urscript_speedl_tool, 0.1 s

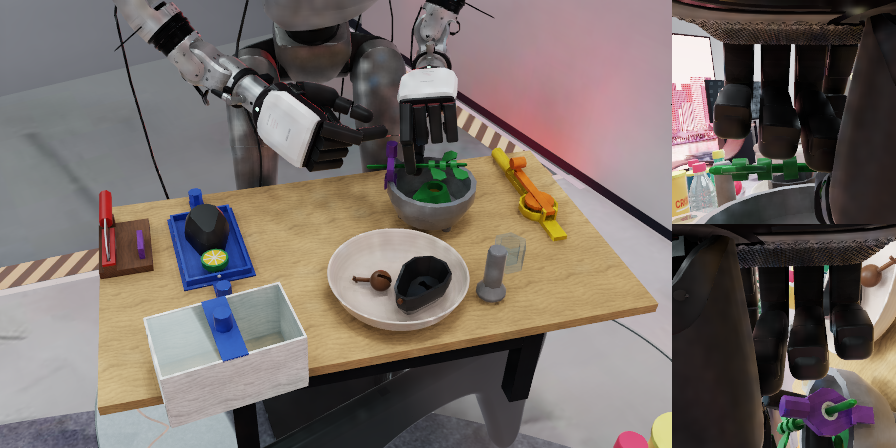R 54 540 925, 93 13 33, 33 4 -94, 34, tips 5 90 209, -10 171 199, -14 78 131, -32 79 122, -51 87 115. L 120 611 911, -35 83 -43, 30 53 79, 3, tips -58 -111 197, -68 -151 184, -50 -79 119, -66 -78 108, -83 -83 96. Camera 874, 0 62 79, 100 0 0

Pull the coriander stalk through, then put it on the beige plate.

speedl(in_tool([-0.069, -0.005, -0.007, -0.48, -0.02, 0.15]), a=5) # right
rq_move(170) # right
set_thumb([0.000, 0.000, 0.000]) # right
set_index([0.000, 0.000, 0.000]) # right
set_middle([0.000, 0.000, 0.000]) # right
set_ring([0.000, 0.000, 0.000]) # right
set_little([0.000, 0.000, 0.000]) # right
speedl(in_tool([0.000, 0.000, 0.000, 0.00, -0.03, 0.03]), a=5) # left
rq_move(255) # left
set_thumb([0.000, 0.000, 0.000]) # left
set_index([0.000, 0.000, 0.000]) # left
set_middle([0.000, 0.000, 0.000]) # left
set_ring([0.000, 0.000, 0.000]) # left
set_little([0.000, 0.000, 0.000]) # left
